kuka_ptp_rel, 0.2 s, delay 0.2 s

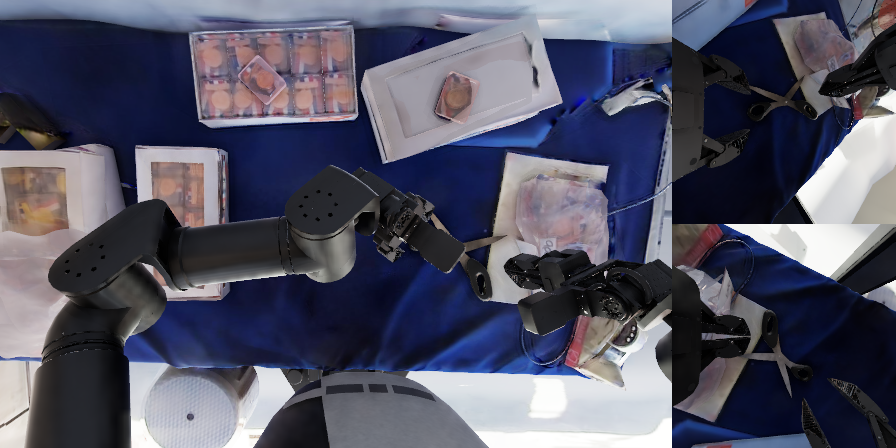R joints -36 -94 80 -137 4 19 46, 189 -298 62, -7 22 -97, 94 34 1, 0. L joints -50 22 -84 -106 -4 40 -63, 251 -112 52, -30 -41 -86, -81 59 0, 68. Camera 331 39 783, -8 0 -100, 0 -100 0

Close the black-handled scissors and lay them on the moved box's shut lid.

R: PTP_REL {A1 -0.07, A2 -0.04, A3 -0.06, A4 0.00, A5 -0.12, A6 -0.09, A7 0.05}
L: PTP_REL {A1 -0.03, A2 -0.06, A3 0.03, A4 0.22, A5 0.01, A6 -0.14, A7 0.00}
L: GRIP(67.4)
